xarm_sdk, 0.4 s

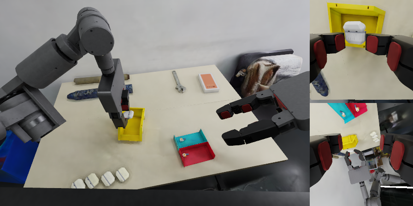R 438 -240 992, 1 79 -61, -97 16 20, 106. L 564 163 863, 9 0 -100, -100 3 -9, 28. Base. Camera 138 0 1439, 67 2 -74, 2 -100 -1
right.set_servo_cartesian([438.4, -239.5, 992.4, 161.7, 49.7, -113.8])
right.set_gripper_position(850)
left.set_servo_cartesian([563.6, 162.7, 862.6, -175.0, 0.2, -91.8])
left.set_gripper_position(227)
base.move(0.0, 0.0, 0.0)

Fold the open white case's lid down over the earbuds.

right.set_servo_cartesian([438.6, -239.6, 992.7, 161.7, 49.7, -113.9])
left.set_servo_cartesian([563.7, 162.9, 862.4, -175.0, 0.2, -91.8])
left.set_gripper_position(152)
base.move(1.9, 1.4, -1.0)
